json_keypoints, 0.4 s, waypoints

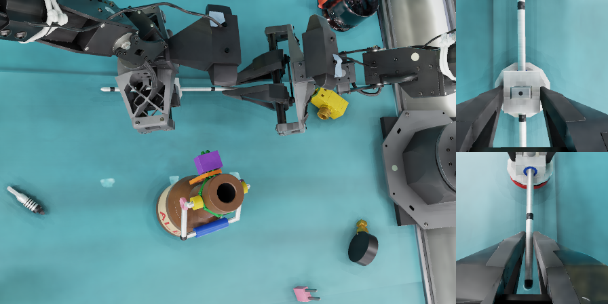R 120 -92 43, 0 85 -53, 100 3 5, 5. L 118 4 45, 2 -52 -86, -100 -1 -1, 28. Camera -114 199 696, 19 -38 -90, -9 -92 37
{"right": {"points": [120.4, -193.8, 106.3, 108.3, -92.2, 42.4, 132.7, -91.5, 43.6]}, "left": {"points": [116.2, 65.6, 147.9, 94.3, 3.4, 44.8, 141.9, 3.7, 45.6]}}

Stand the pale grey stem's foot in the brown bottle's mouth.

{"right": {"points": [121.1, -190.4, 105.8, 111.4, -88.7, 42.0, 131.4, -88.2, 43.0]}, "left": {"points": [116.2, 65.7, 147.8, 108.1, 3.5, 45.0, 128.1, 3.7, 45.3]}}
